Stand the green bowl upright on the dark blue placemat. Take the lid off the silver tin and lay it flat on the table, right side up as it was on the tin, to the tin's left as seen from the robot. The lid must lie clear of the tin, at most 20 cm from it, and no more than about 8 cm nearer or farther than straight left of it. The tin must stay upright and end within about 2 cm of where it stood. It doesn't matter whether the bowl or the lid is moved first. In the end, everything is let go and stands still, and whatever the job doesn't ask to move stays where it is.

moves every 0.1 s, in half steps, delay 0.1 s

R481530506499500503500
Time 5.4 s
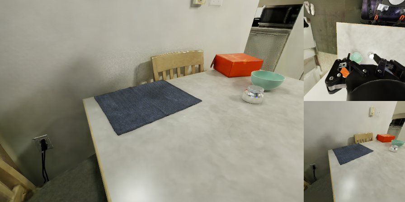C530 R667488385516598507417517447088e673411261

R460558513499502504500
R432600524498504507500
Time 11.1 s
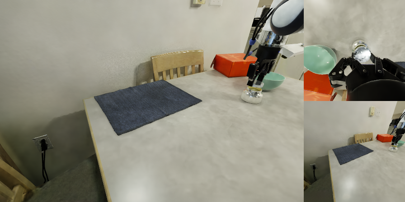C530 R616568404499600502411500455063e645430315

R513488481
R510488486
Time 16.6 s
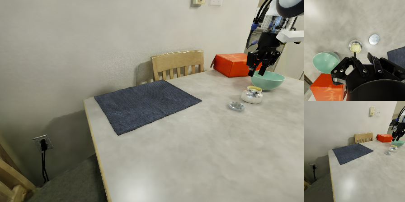C530 R615556403497600502402497482049e647424308

R640510550494536514500
R636512558496536514500
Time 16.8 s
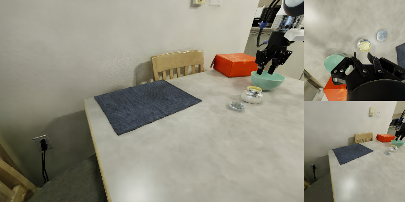C530 R627556407495600502400495494049e650425310

R634512567496536514500
R630512572498534513500
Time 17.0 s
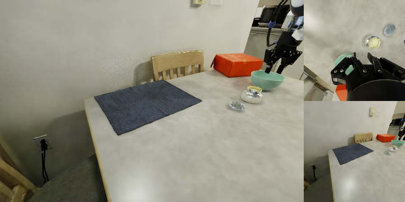C530 R639557411493600503400493505049e653425312

R626514576498534515500
R613514571498530513500
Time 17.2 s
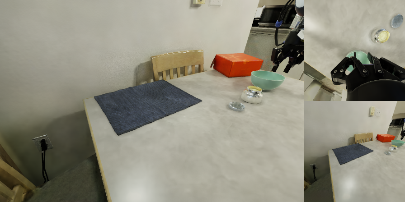C530 R651557416492600504402491515049e656427315

R598512566498526513500
R572510555497516511500
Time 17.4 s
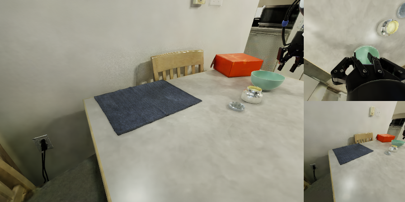C530 R662558421490599504404490524049e659429319

R550508547497508511500
R521506533499502509500
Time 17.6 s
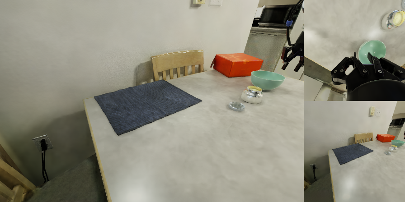C530 R669559425490599505405489530049e661432322

R500504521499498509500
R487502511500496508500
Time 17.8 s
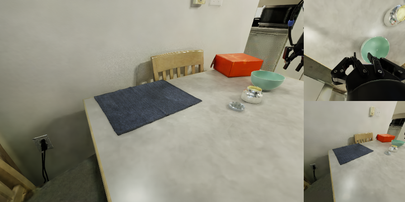C530 R672559427489599504406488532049e662433324

R483502505500496508500
R482500503500496508500
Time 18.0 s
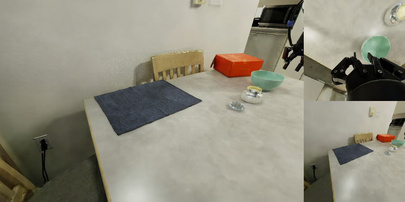C530 R672559428489599504406488532049e662434324

R484500503500496508500
R486500502500496506500
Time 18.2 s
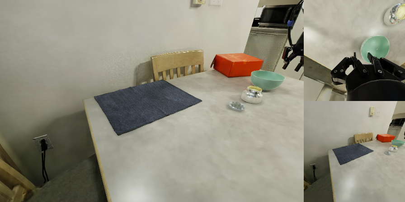C530 R672559428488599505406487532049e662434324

R490500501
R496500501
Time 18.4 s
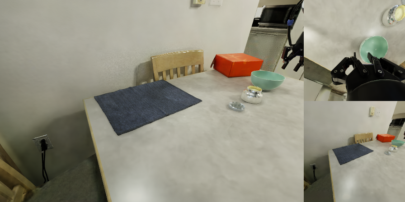C530 R671559428486599505406485531049e662434324

hold
hold
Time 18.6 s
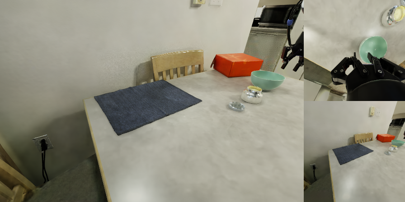C530 R670559428485599504406485530049e662434325

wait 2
R498524501
R495550504
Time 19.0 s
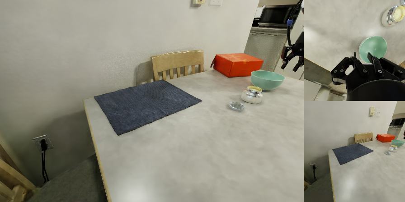C530 R670560428485599504406485530049e662434325

R491568505
R491578511
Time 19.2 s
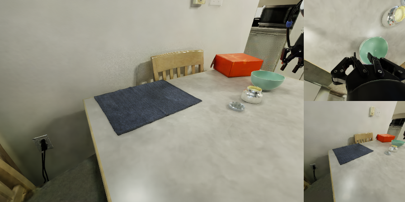C530 R670562427485599503406485530049e662435326

R492568515
R495556518
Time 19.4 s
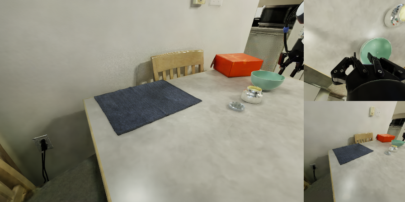C530 R669568427485599502406485530049e661438328

R497534518
R498518515
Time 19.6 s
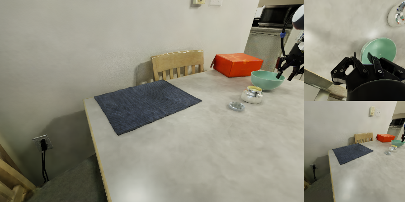C530 R669573427485599502406485530049e661440330

R500506513506500498460
R500500513506500500460
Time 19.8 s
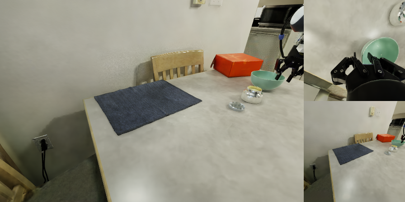C530 R668574428485599502406486530047e660441331

R499500511506500500460
R499502509506500500465
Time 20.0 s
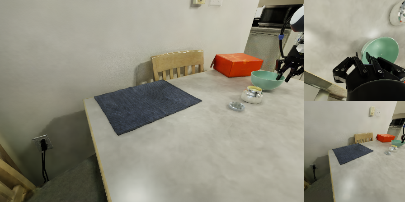C530 R668574428485599502406486530030e660442331

R500502508504502499475
R499504504504502499485
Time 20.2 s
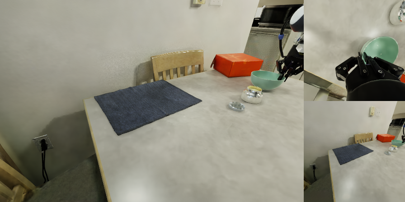C530 R668574429486599503406485530011e660442331

R501504502502502499495
hold
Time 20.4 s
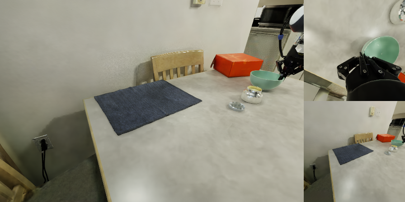C530 R668574430486599504406485530004e660442331

R501480497
R503456495
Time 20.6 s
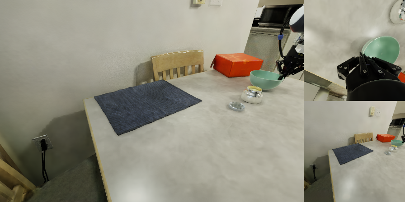C530 R668574430486599504406485530004e661442331

R503416495
R503378495
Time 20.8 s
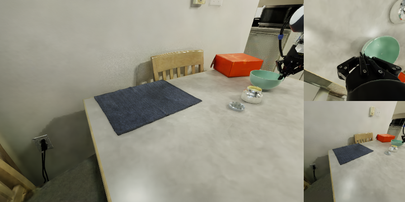C530 R668573430486599505406485530004e661441331

R503364489
R502364480
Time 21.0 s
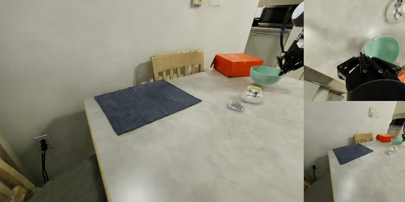C530 R668566432485599507406484529004e661439329

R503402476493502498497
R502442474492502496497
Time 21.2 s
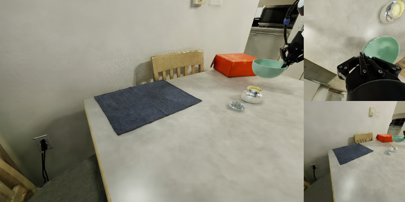C530 R668557433484598507406483529002e662435325

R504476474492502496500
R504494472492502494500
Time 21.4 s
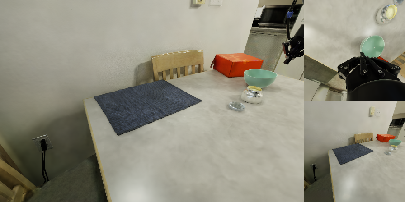C530 R668552433483598508406482529000e662433323

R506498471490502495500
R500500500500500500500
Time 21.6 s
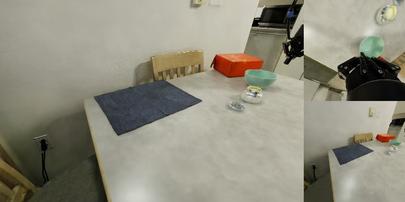C530 R668553432483598507406482529000e662433323

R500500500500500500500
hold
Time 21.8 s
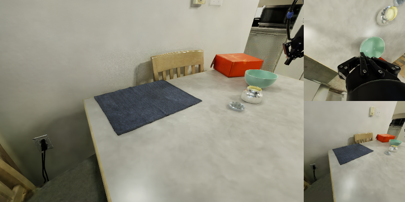C530 R668553431484598506406483529000e662433323

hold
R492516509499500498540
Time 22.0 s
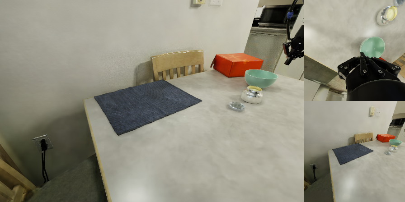C530 R668553431484598506406483529000e662433323

R486532515497500499540
R481542521497500497540
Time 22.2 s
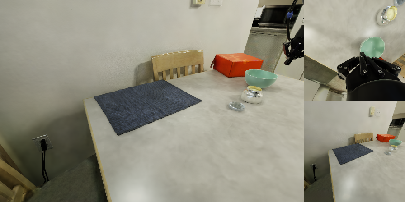C530 R668553431484599506406483529008e662433323

R481546525497502497535
R486534529499502496526
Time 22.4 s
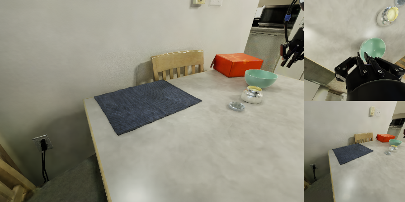C530 R666556431484599504406484529027e661434325

R494520527501502497517
R500508525501502497507
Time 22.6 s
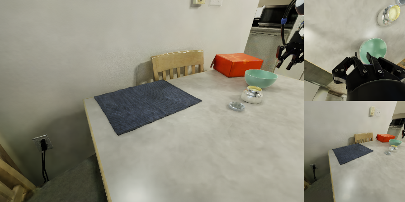C530 R665559431485599503406485529045e660436326

R501502523
R502500520
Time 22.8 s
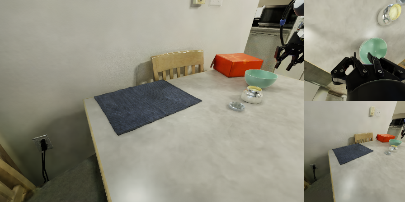C530 R665560432485599503406485529048e660437327

R502502518
R503504516
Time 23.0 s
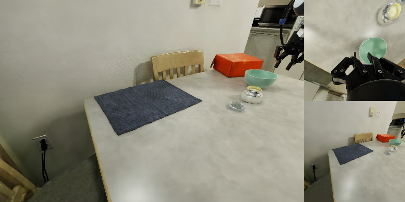C530 R665559433485599504406485530048e660437327

R503504510
R502504506
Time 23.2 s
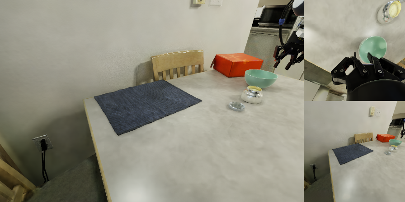C530 R665559434485599504406485530048e660437328

hold
hold
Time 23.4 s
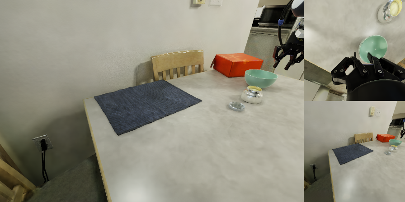C530 R665560434486599504406485530048e660438328

hold
R501496497
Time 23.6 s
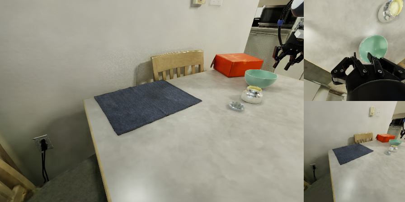C530 R665560435486599504406485530048e660438328

R501498497
R501498497
R501498497
R499498496
R499498496
R499498496
R496522499
R492548500
R490568501
R487582504
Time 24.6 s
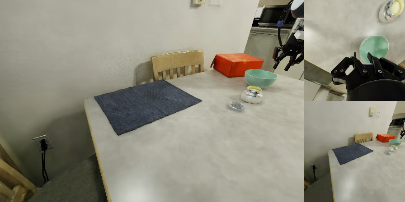C530 R665562434486599503406486530048e660439329

R486574509
R485560511
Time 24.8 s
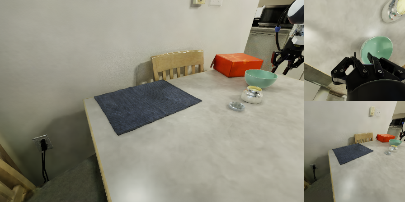C530 R665568433487599503405487530048e659441331

R488538514506500505500
R488520516506502505500
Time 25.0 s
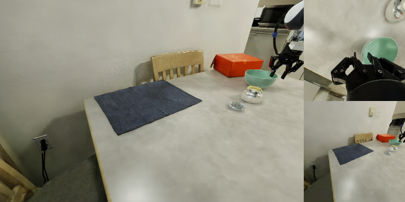C530 R664572433488599502405488530048e659443332

R490510516504502507460
R490506514504502507460
